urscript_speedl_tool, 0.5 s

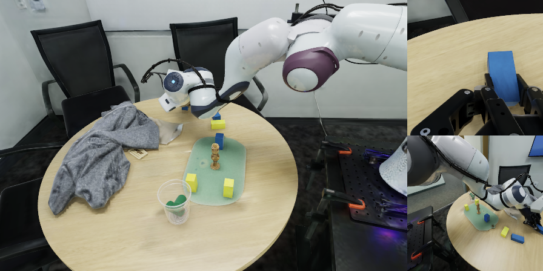R -105 618 980, 2 70 71, 97 15 -18, 30. Camera 651, -2 64 77, 100 3 0

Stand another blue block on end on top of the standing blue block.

speedl(in_tool([0.013, 0.046, -0.128, -0.04, -0.46, 0.05]), a=5)
rq_move(255)
